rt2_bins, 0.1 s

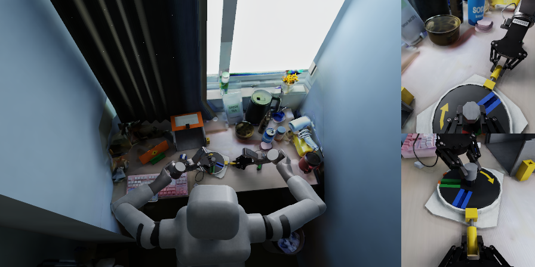R 423 -182 20, 12 81 -57, 99 -15 0, 15. L 439 -48 60, 37 -79 -49, -90 -43 1, 26. Camera -105 27 1335, 50 -1 -87, -5 -100 -2

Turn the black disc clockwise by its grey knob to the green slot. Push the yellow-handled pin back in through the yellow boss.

0 129 128 128 128 128 127 255 129 128 128 128 128 113 200
